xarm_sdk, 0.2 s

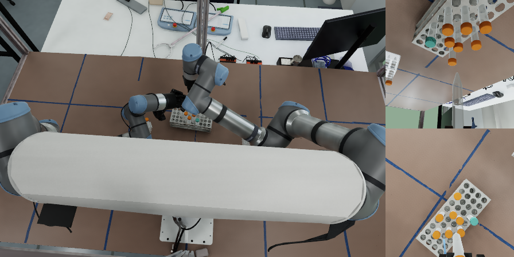R 521 19 324, 0 0 -100, -82 -57 1, 36. L 514 31 291, 47 -69 -54, 83 56 -1, 15. Camera -151 -27 1394, 42 3 -91, 7 -100 0
right.set_servo_cartesian([520.9, 19.1, 323.6, 179.7, -0.1, -55.6])
right.set_gripper_position(354)
left.set_servo_cartesian([514.3, 31.2, 291.4, -179.4, 57.0, 124.8])
left.set_gripper_position(145)

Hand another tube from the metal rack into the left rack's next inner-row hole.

right.set_servo_cartesian([522.1, 18.9, 330.8, 179.8, 0.0, -55.5])
right.set_gripper_position(350)
left.set_servo_cartesian([514.3, 31.3, 291.2, -179.4, 57.1, 124.8])
left.set_gripper_position(0)
